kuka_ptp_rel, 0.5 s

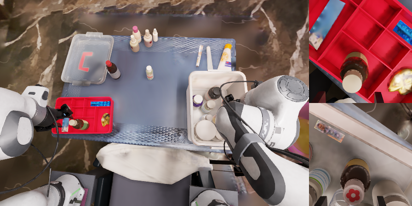R joints -22 -13 19 -152 7 139 47, 412 -380 164, 0 -1 -100, -84 -54 0, 55. L joints 29 -41 -36 -164 -28 126 -28, 320 323 194, 0 0 -100, 69 -72 0, 55. Camera 264 -94 862, 24 6 -97, 9 -100 -4

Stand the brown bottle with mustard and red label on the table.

R: PTP_REL {A1 -0.56, A2 3.24, A3 0.50, A4 -0.90, A5 -1.10, A6 4.15, A7 0.95}
R: GRIP(54.9)
L: PTP_REL {A1 0.14, A2 0.50, A3 0.03, A4 0.25, A5 0.06, A6 0.08, A7 0.10}
L: GRIP(55.5)
